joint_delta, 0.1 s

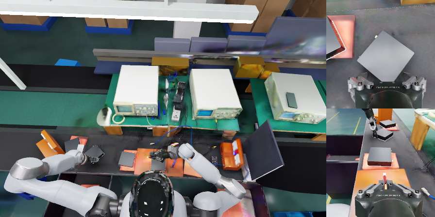R joints -40 50 -20 110 19 -33 -47, 362 53 86, 6 80 -60, 100 -7 0, 6. L joints 97 25 -3 -104 -111 14 -2, 361 498 4, 31 -2 -95, -6 -100 0, 94. Camera -82 -21 1344, 57 0 -82, 3 -100 2

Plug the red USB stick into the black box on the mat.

R499500501500500500500494 L549497429536548539535499
